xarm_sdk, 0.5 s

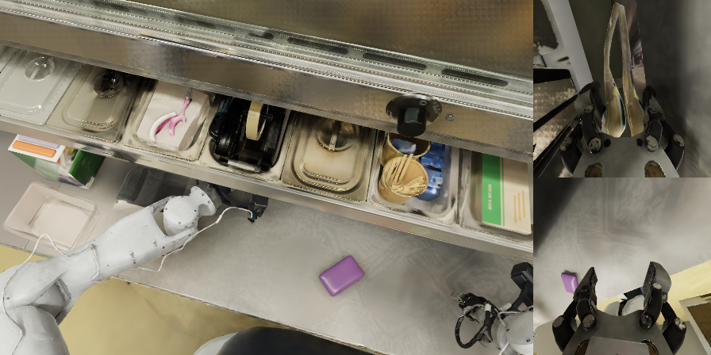R 338 -368 97, 32 -2 -95, -57 -80 -17, 83. L 581 166 58, 86 -48 -20, -13 17 -98, 67. Camera 182 27 864, 41 11 -91, 26 -97 0
right.set_servo_cartesian([338.0, -367.9, 96.6, -169.6, -15.5, -38.1])
right.set_gripper_position(590)
left.set_servo_cartesian([580.6, 166.4, 57.9, -101.4, 4.8, -120.1])
left.set_gripper_position(476)

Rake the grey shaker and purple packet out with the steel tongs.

right.set_servo_cartesian([337.8, -367.8, 96.5, -169.6, -15.5, -38.1])
right.set_gripper_position(596)
left.set_servo_cartesian([600.4, 229.1, 57.5, -101.2, 5.0, -112.3])
left.set_gripper_position(201)
